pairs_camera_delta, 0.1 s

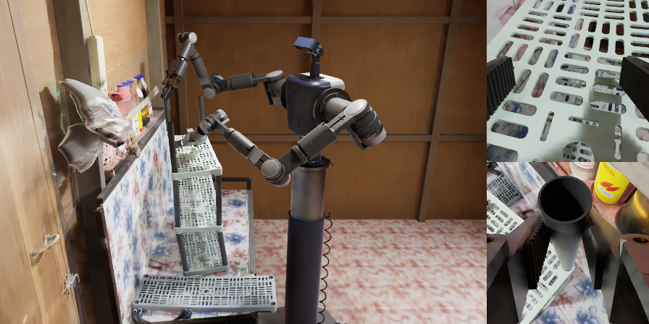R -382 -325 2091, -36 91 -21, -79 -17 59, 23. L -262 -72 1974, -35 19 92, 91 -16 38, 74. Camera 1097, 0 -94 -34

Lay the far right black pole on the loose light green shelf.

R: position x=+14 y=-17 z=-24 rotation rx=-3.2 ry=-6.2 rz=-1.7 grip=-23 | L: position x=+1 y=-40 z=-18 rotation rx=+2.1 ry=+0.0 rz=+1.4 grip=-1
